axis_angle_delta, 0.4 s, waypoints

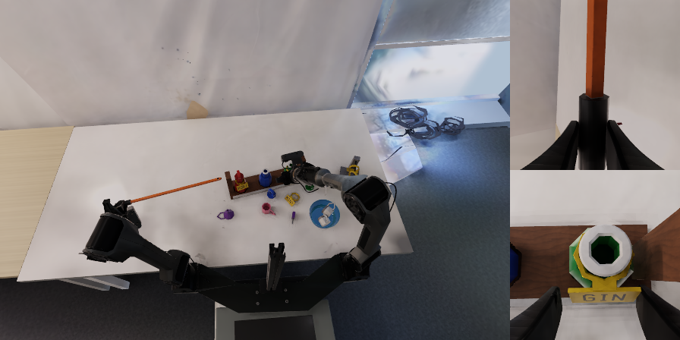R 358 -128 68, 47 7 -88, 20 -98 2, 57. L 250 536 119, 90 8 -43, -43 -10 -90, 20. Camera -183 39 1031, 52 -1 -86, -6 -100 -3

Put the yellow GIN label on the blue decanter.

right position: 0.4 0.1 0.0; rotation: 0.68 -0.54 -0.50 1.1; gripper: 4.6
left position: 0.0 0.0 0.0; rotation: -0.74 0.67 -0.10 0.3; gripper: 0.0
